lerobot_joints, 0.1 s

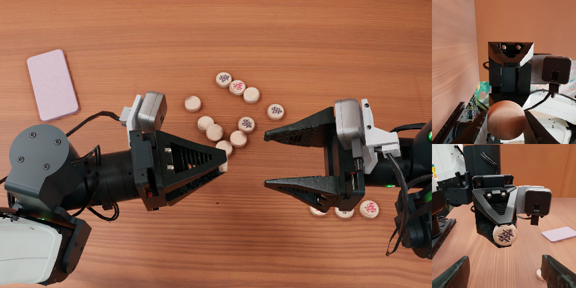R joints 10 88 18 73 -80 1, 226 -44 198, 3 100 0, 100 -3 3, 56. L joints -17 86 13 75 64 -90, 226 26 190, 18 -98 1, -4 0 100, 23. Camera -7 20 707, 44 1 -90, 1 -100 0
{"right_j1.pos": 9.8, "right_j2.pos": 87.6, "right_j3.pos": 17.9, "right_j4.pos": 72.8, "right_j5.pos": -79.8, "right_j6.pos": 1.2, "right_grip.pos": 62, "left_j1.pos": -16.8, "left_j2.pos": 86.3, "left_j3.pos": 12.7, "left_j4.pos": 75.3, "left_j5.pos": 63.9, "left_j6.pos": -89.7, "left_grip.pos": 25}

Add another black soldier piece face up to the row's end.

{"right_j1.pos": 10.2, "right_j2.pos": 88.2, "right_j3.pos": 17.9, "right_j4.pos": 70.1, "right_j5.pos": -81.4, "right_j6.pos": -0.3, "right_grip.pos": 63, "left_j1.pos": -17.3, "left_j2.pos": 85.5, "left_j3.pos": 11.9, "left_j4.pos": 74.9, "left_j5.pos": 65.2, "left_j6.pos": -91.2, "left_grip.pos": 0}
